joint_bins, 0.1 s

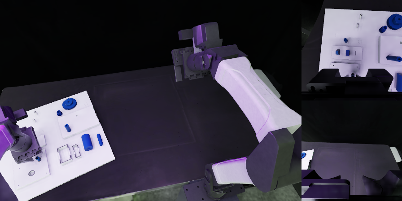R joints 0 72 70 -40 0 0, 336 -249 222, 74 1 -67, 0 -100 -1, 73. L joints 17 81 44 -31 0 1, 252 329 40, 37 12 -92, 28 -96 -1, 26. Camera -131 8 719, 61 -16 -78, -25 -97 0

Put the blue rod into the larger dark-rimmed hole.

128 128 128 128 128 128 252 128 128 129 127 128 128 90
